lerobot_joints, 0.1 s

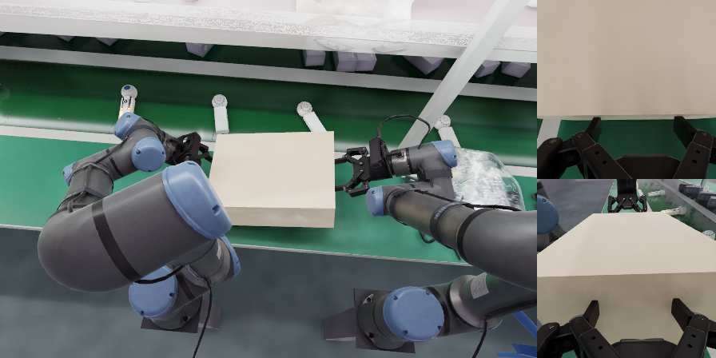R joints -78 -95 -140 -16 146 -69, 377 -136 171, 0 85 -53, 100 0 -1, 88. L joints -55 -86 -133 -77 58 131, 378 239 111, 0 -64 -77, -100 0 0, 88. Camera -91 40 1015, 46 2 -89, 8 -100 2
{"right_j1.pos": -78.1, "right_j2.pos": -95.1, "right_j3.pos": -140.1, "right_j4.pos": -16.4, "right_j5.pos": 146.4, "right_j6.pos": -68.6, "right_grip.pos": 100, "left_j1.pos": -55.1, "left_j2.pos": -86.4, "left_j3.pos": -132.5, "left_j4.pos": -76.7, "left_j5.pos": 58.3, "left_j6.pos": 131.4, "left_grip.pos": 100}

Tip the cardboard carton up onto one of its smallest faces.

{"right_j1.pos": -76.9, "right_j2.pos": -93.2, "right_j3.pos": -139.5, "right_j4.pos": -17.2, "right_j5.pos": 146.0, "right_j6.pos": -66.9, "right_grip.pos": 100, "left_j1.pos": -54.1, "left_j2.pos": -87.1, "left_j3.pos": -132.2, "left_j4.pos": -78.0, "left_j5.pos": 57.5, "left_j6.pos": 133.2, "left_grip.pos": 100}
